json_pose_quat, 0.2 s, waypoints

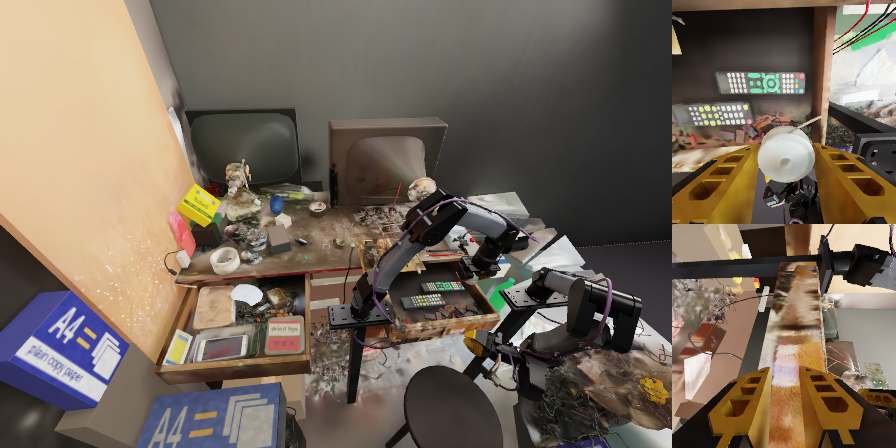R -82 -45 -81, 59 79 -15, 8 13 99, 24. L 64 -89 56, 13 -3 -99, -2 -100 3, 47. Camera -441 440 729, 78 -9 -62, -11 -99 0
{"right": {"position": [-0.082, -0.045, -0.081], "rotation": [0.208, 0.234, 0.723, 0.616], "gripper": 0.024}, "left": {"position": [0.064, -0.089, 0.056], "rotation": [0.013, 0.998, -0.007, 0.067], "gripper": 0.047}}

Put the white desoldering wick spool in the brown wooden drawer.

{"right": {"gripper": 0.023}, "left": {"position": [0.073, -0.088, -0.004], "rotation": [-0.003, 0.996, 0.005, 0.090], "gripper": 0.032}}
